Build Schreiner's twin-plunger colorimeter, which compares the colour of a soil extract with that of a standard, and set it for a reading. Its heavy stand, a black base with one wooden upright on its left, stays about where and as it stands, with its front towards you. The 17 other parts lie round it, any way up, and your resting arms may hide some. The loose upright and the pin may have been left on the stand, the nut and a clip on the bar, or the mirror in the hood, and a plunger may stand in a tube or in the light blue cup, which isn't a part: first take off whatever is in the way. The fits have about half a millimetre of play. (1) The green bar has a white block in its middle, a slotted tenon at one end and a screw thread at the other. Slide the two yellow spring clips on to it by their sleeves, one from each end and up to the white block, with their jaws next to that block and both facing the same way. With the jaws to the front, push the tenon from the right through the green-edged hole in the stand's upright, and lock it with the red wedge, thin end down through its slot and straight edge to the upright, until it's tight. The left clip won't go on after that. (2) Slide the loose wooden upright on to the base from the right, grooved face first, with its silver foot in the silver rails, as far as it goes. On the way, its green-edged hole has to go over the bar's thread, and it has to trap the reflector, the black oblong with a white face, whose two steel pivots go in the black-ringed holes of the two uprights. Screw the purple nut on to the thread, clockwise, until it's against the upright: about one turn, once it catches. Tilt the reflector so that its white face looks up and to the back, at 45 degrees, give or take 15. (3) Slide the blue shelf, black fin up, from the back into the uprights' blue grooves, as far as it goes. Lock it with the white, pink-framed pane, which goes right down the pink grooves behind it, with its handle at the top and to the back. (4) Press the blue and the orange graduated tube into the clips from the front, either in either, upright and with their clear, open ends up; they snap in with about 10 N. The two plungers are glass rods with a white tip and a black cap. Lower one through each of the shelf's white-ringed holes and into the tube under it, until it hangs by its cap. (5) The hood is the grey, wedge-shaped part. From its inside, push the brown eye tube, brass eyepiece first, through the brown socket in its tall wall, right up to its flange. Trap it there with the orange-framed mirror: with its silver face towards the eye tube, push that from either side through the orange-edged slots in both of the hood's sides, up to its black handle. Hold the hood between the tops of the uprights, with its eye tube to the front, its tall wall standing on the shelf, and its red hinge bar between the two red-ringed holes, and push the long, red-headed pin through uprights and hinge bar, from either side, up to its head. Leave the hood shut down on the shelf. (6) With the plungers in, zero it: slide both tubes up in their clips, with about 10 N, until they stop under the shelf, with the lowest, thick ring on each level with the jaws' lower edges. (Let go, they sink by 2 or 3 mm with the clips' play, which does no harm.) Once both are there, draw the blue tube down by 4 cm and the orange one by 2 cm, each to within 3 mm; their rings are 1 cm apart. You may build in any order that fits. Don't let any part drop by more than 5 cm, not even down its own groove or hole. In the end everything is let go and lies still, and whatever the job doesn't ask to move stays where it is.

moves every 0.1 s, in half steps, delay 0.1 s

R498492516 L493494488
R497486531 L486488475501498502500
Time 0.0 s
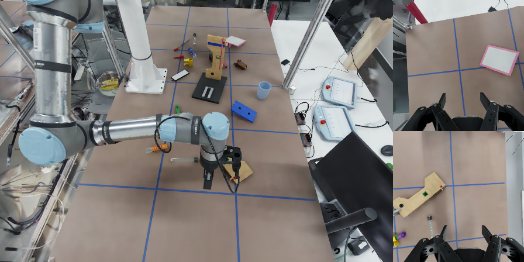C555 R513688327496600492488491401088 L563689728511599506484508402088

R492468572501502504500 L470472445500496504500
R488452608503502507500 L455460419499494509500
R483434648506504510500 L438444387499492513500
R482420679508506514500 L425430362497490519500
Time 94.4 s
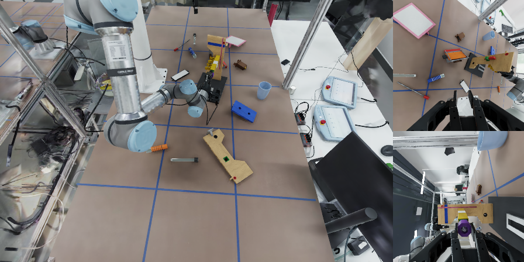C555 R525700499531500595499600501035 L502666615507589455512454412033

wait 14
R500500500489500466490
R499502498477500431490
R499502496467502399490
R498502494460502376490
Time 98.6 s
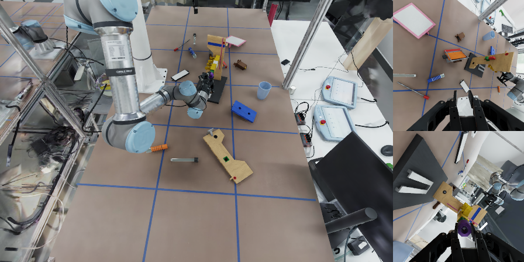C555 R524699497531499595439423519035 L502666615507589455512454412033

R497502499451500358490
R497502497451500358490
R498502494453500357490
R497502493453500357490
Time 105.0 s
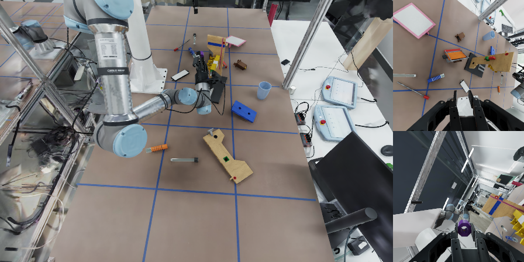C555 R505659493490458590546578541035 L502666615507589455512454412033

R359460476480402531490
R357500470462406517490
R358534467450412504490
R375580465439426487490
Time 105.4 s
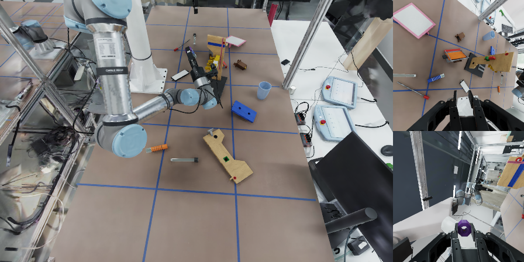C555 R489653490460460583516586549035 L502666615507589455512454412033

R392616465432438475490
R418648461432452462490
R439670459434462453490
R461682451437468448490
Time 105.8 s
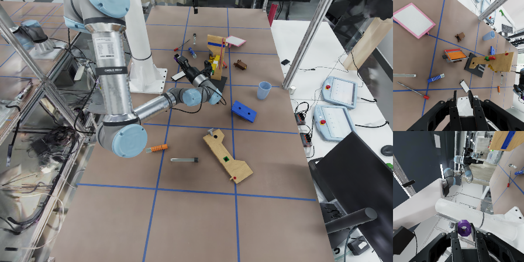C555 R474665486435486575513595529035 L502666615507589455512454412033

R476688443440472444490
R493686432441474443490
R504686421441474443490
R519680411441474443490
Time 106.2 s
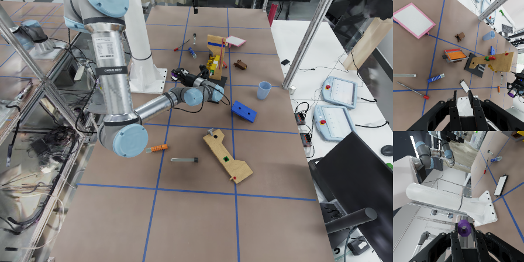C555 R470687480427520566532594507035 L502666615507589455512454412033

R530676402441474443490
R546666392441474443490
R555658384441474443490
R570646378443474443490
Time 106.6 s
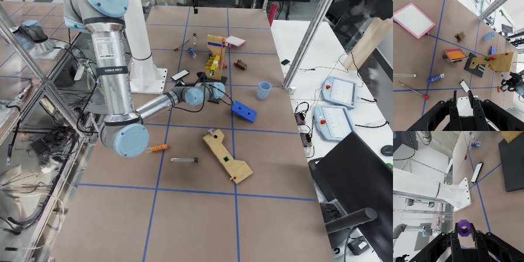C555 R473708468429551549554584490035 L502666615507589455512454412033

R582636374445472442490
R593622380456460438490
R603608389467448433490
R607592406483430434490
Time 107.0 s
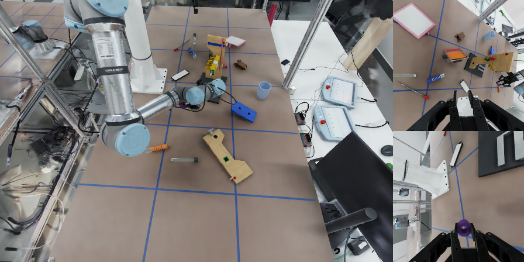C555 R482725454441576526574564482035 L502666615507589455512454412033

R611578422494416436490
R609562444505404440490
R608550462510394444490
R602538481515386451490
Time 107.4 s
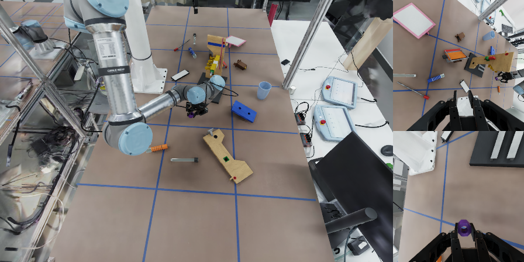C555 R495734444459591506591541507035 L502666615507589455512454412033

R597530494519382454490
R592524509519378460490
R587518520518376463490
R578514530517378467490
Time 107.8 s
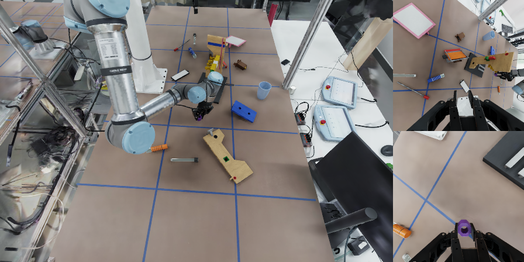C555 R507738442477597498582521553035 L502666615507589455512454412033

R570510537516382470490
R558506539514394475490
R548504539512404480490
R539502539509416484490
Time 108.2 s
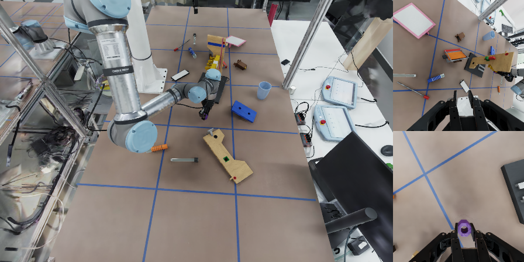C555 R516739446491600497549507587035 L502666615507589455512454412033

R532502537508424486490
R526502533506438489490
R520502529505450490490
R512502521502466495490
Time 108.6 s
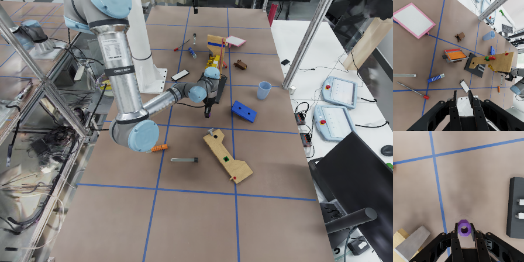C555 R520739450499600499519501598035 L502666615507589455512454412033

R507502512500478496490
R503504507501488497490
R500504504
R499504503
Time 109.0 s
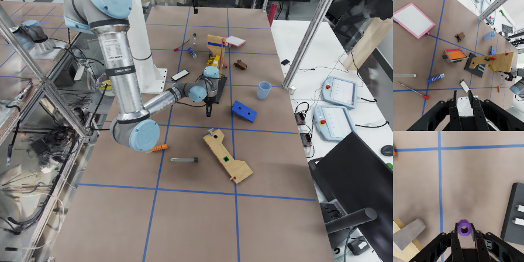C555 R521739452501600500508500600035 L502666615507589455512454412033

R498504501
R498504501
hold
hold
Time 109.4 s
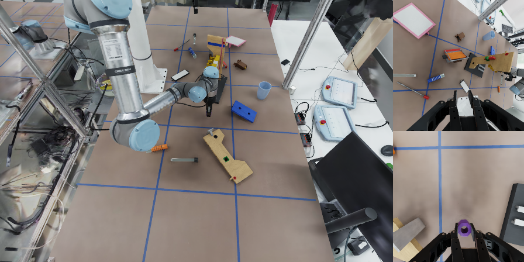C555 R521739452501600500507500600035 L502666615507589455512454412033

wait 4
R500504500
R500512500
R500520500
R500526500
R500530500
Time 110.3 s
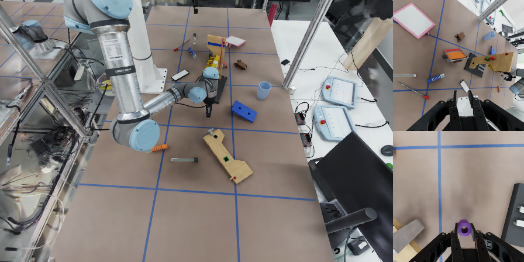C555 R521741452501600500507500600035 L502666615507589455512454412033

R500530500
R500530500
R500530500499500503490
R500526500
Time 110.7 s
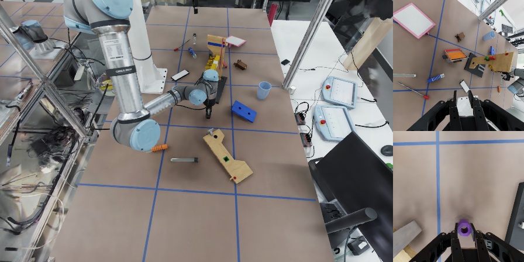C555 R521744452501600500507500600035 L502666615507589455512454412033

R500524500
R498516501
R498510501
R498506501
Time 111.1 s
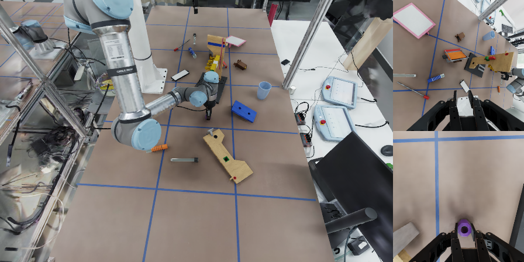C555 R521747452500600499507501600035 L502666615507589455512454412033

hold
hold
hold
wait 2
R501500502500500500522
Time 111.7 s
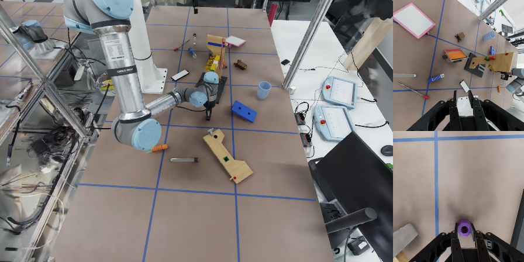C555 R521748452500600499507501600035 L502666615507589455512454412033

R501500502500500500522
R500500500500500500522
R500500500500500500522
R500500500500500500517
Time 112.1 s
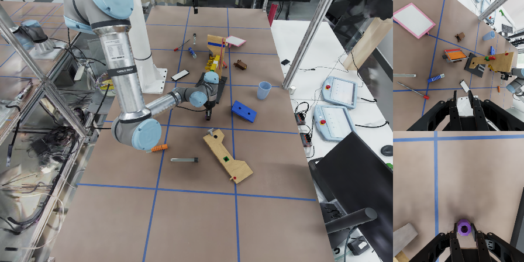C555 R521748452500600500507500600047 L502666615507589455512454412033

hold
hold
hold
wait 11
R500482500500500500532
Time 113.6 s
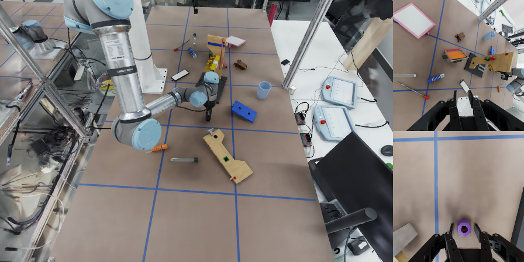C555 R521748452500600500507500600057 L502666615507589455512454412033

R500466500500500500532
R500438500500500500532
R501414497499500498532
R502404489500514500518
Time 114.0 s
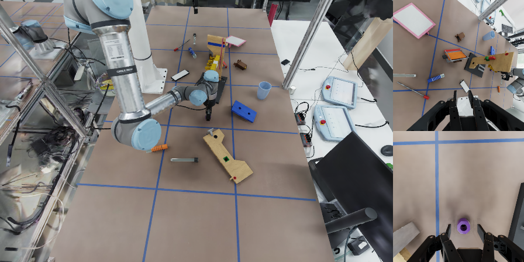C555 R521745452500600500507501600078 L502666615507589455512454412033

R503400480499528503500
R506412448498554505500
R508422422496574506500
R510440395495590509500
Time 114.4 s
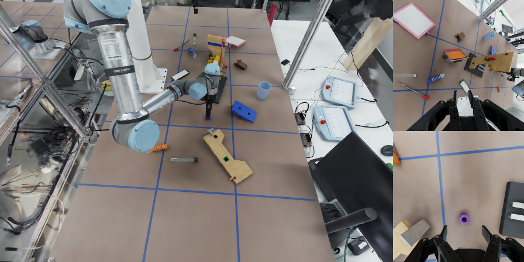C555 R521734450499600499517501598088 L502666615507589455512454412033

R513454375495602509500
R516468365495608509500
R516476359493612509500
R517484358493614509500
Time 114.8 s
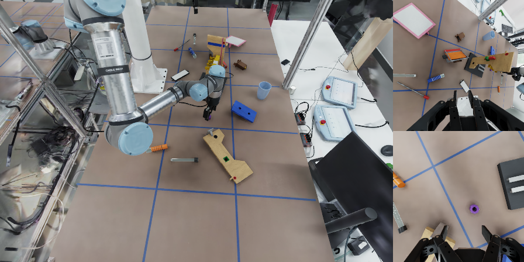C555 R523728436495600498554504584088 L502666615507589455512454412033

R517490356491614510500
R518492360491616510500
R520494363489618511500
R522494369489620511500
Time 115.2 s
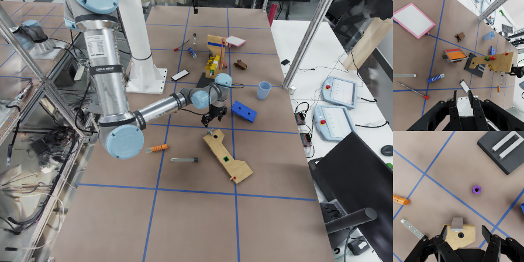C555 R525726420490599499586509549088 L502666615507589455512454412033

R521494374489622511500
R523492377487622511500
R523492384488624513500
R523490390486626514500
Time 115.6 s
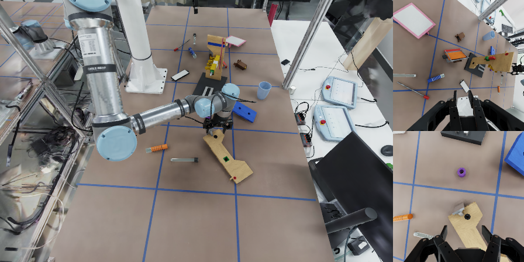C555 R527725404485599500599515501088 L502666615507589455512454412033

R526490395486628514500
R529486403486628514500
R529486409484630515500
R530482417485630517500
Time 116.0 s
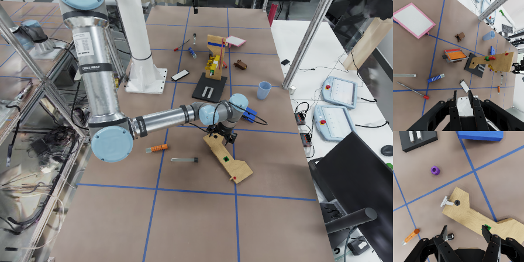C555 R530724392480598504585519450088 L502666615507589455512454412033

R530482424485632517500
R531480432484632519500
R534478437484632519500
R535478448485632521500
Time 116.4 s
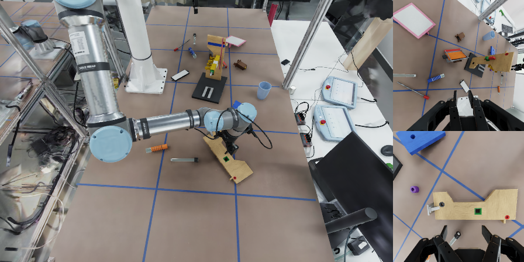C555 R534723383477597509545519413088 L502666615507589455512454412033

R536476454485634523500
R535478463484634526500
R536480471484634526500
R533486481485634527500
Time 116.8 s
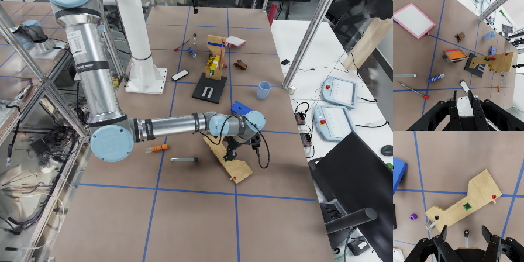C555 R538720377475595517490514402088 L502666615507589455512454412033

R531494490486632529500
R524510501488622529500
R517526511489612528500
R505546517493586520500
